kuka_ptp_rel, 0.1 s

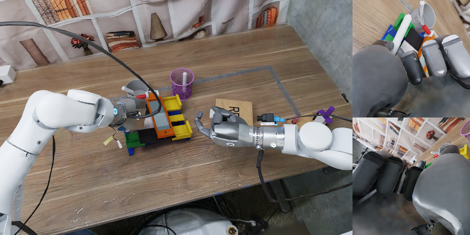R joints -81 -87 -7 -131 -129 -15 -12, 463 -125 226, 99 14 -8, 13 -99 -5, 35, tips -36 -147 228, -31 -188 228, -10 -145 131, 11 -149 125, 27 -153 115. L joints 11 48 43 -110 86 -66 -19, 544 116 146, 59 29 -75, 15 -96 -25, 12, tips -24 154 231, -25 174 231, -4 146 139, 19 148 135, 33 153 123. Camera 48 86 875, 53 -15 -83, -27 -96 0

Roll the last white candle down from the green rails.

R: GRIP(36.3)
L: PTP_REL {A1 -1.33, A2 0.87, A3 2.80, A4 0.22, A5 1.08, A6 1.89, A7 2.48}
L: GRIP(0.0)
